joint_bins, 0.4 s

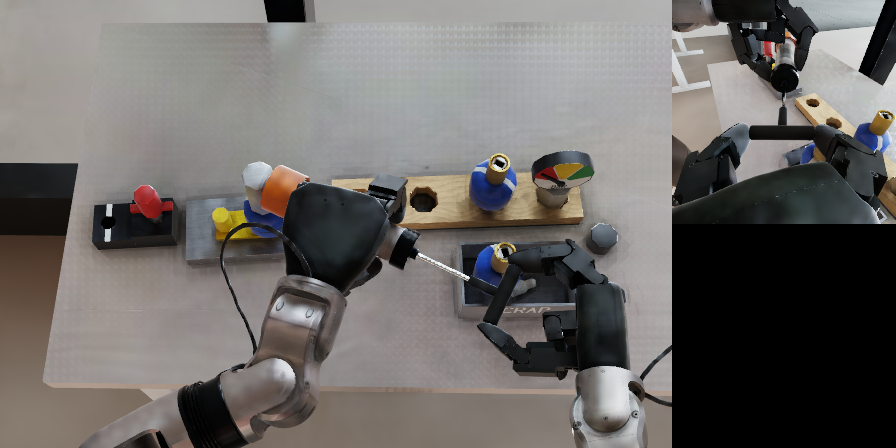R joints 18 -22 3 -28 6 28 -9, 251 -131 124, 42 86 -30, 90 -43 4, 57, tips -15 48 130, -16 116 128, -47 42 59. L joints -27 18 -57 -13 57 49 -1, 305 -19 128, 30 -34 -89, 81 -41 43, 34, tips 8 63 125, 9 104 132, 45 42 56. Camera 8 -4 865, 39 4 -92, 2 -100 -3

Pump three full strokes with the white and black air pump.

140 121 114 133 135 114 138 112 128 128 128 128 128 128 128 128 128 128 128 128 128 126 126 130 40 128 128 128 128 128 128 128 128 128
